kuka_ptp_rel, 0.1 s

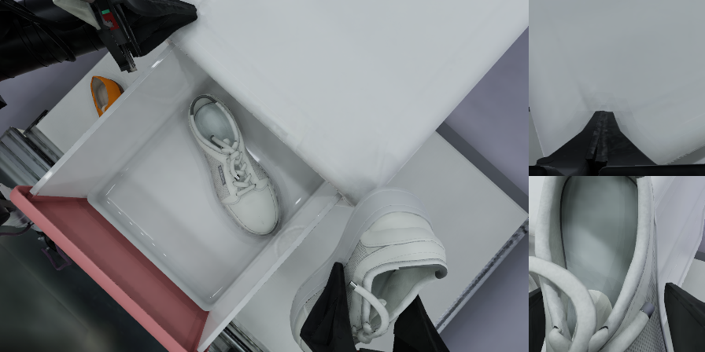R joints 15 85 120 -38 -15 10, 376 -152 531, 86 50 -7, 48 -86 -19, 73. L joints -9 101 137 -44 14 4, 457 192 508, 90 -40 -15, -41 -91 -2, 0. Camera 364 -12 870, 4 4 -100, 68 -74 0

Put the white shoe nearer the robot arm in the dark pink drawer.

R: PTP_REL {A1 3.02, A2 1.63, A3 4.16, A4 -0.63, A5 0.88, A6 0.13}
R: GRIP(31.6)
L: PTP_REL {A1 0.03, A2 0.16, A3 0.21, A4 -0.05, A5 0.03, A6 0.01}
